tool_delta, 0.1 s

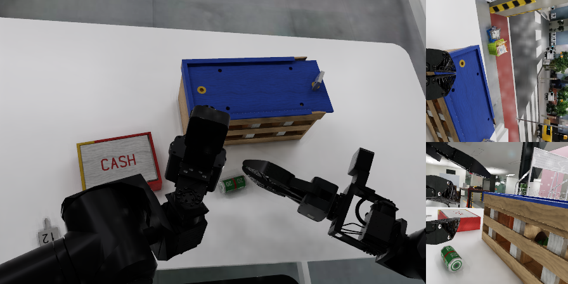R 181 632 271, -87 16 47, 21 98 4, 22. L 88 556 341, 21 38 90, 97 0 -23, 0. Camera 735, 15 88 45, 98 -17 0

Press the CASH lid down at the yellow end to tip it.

R476493538497495497501 L477453475503490497500
